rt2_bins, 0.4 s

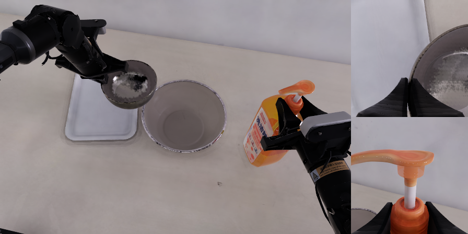R 351 -208 267, 92 39 -10, 39 -92 -1, 34. L 416 206 158, 25 -9 -96, 4 -99 10, 5. Camera 18 -56 730, 49 10 -87, 20 -98 0

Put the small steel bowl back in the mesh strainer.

0 128 128 128 128 128 128 255 129 91 130 129 127 107 255
